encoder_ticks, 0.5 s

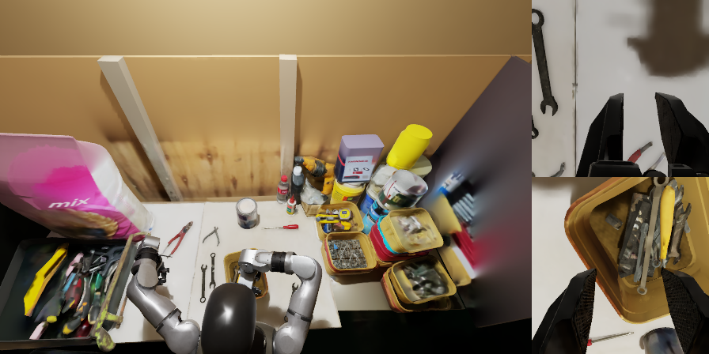R joints -119 -43 97 -16 20 1 71, 215 -16 168, -2 0 -100, 18 98 -1, 44. L joints -115 73 -133 38 85 -83 35, 206 336 132, -18 -4 -98, -18 98 -1, 21. Camera -50 -61 1051, 66 0 -75, 3 -100 2
699,1558,3146,1868,2275,2057,2850,44,744,2883,531,2482,3010,1104,2444,21

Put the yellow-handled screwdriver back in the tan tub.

697,1555,3142,1870,2280,2056,2852,45,744,2883,531,2482,3010,1104,2444,21
